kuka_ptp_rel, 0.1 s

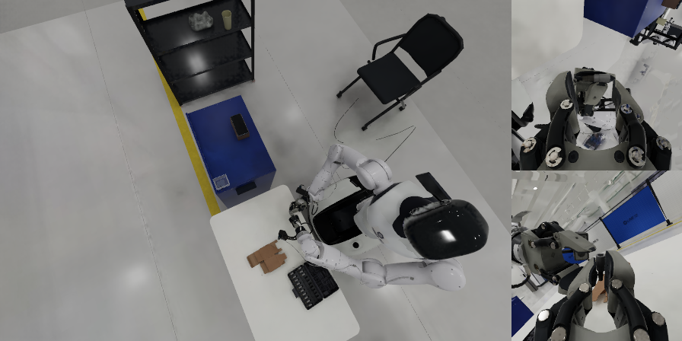R joints -90 -44 50 -86 -29 -17 -69, 369 -292 184, 91 13 39, 34 -76 -55, 11. L joints 30 -103 -35 -52 -11 30 -52, 377 -272 192, -15 -83 -54, 12 -56 82, 42. Camera 641 -246 1531, -15 -27 -95, -88 48 0

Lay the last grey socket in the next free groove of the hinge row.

R: GRIP(0.0)
L: PTP_REL {A1 -0.08, A2 -0.34, A3 0.04, A4 0.61, A5 0.03, A6 -0.27, A7 0.08}
L: GRIP(43.9)
